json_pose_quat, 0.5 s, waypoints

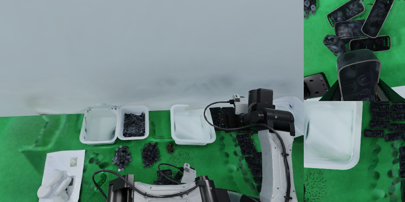R 274 -273 307, 49 1 -87, -1 -100 -1, 98. L 51 -24 144, 28 23 -93, -29 -90 -31, 33. Camera -55 77 884, 62 -2 -78, -4 -100 -1
{"right": {"position": [0.274, -0.273, 0.307], "rotation": [0.005, -0.967, 0.006, -0.254], "gripper": 0.098}, "left": {"position": [0.051, -0.024, 0.144], "rotation": [0.138, -0.968, 0.169, -0.123], "gripper": 0.033}}

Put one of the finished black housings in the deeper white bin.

{"left": {"position": [0.218, -0.102, 0.169], "rotation": [-0.070, -0.987, -0.047, -0.137], "gripper": 0.000}}
